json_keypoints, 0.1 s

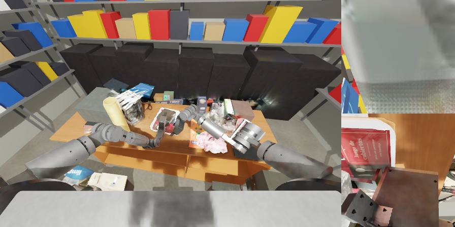R 616 -1 149, 11 42 -90, -97 24 0, 96. L 755 69 138, 96 -15 -23, -22 10 -97, 96. Base. Camera 58 2 928, 69 2 -72, 0 -100 -2
{"right": {"points": [603.4, -51.3, 257.3, 672.4, -14.7, 149.3, 559.9, 13.6, 149.3]}, "left": {"points": [639.8, 86.2, 165.5, 742.6, 74.4, 81.5, 767.8, 63.0, 194.1]}, "base": [0.0, 0.0, 0.000]}

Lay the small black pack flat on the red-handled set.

{"right": {"points": [603.2, -51.3, 257.3, 672.0, -14.5, 149.3, 559.8, 13.6, 149.3]}, "left": {"points": [640.6, 87.1, 177.3, 732.5, 75.4, 81.6, 771.5, 66.0, 190.0]}}
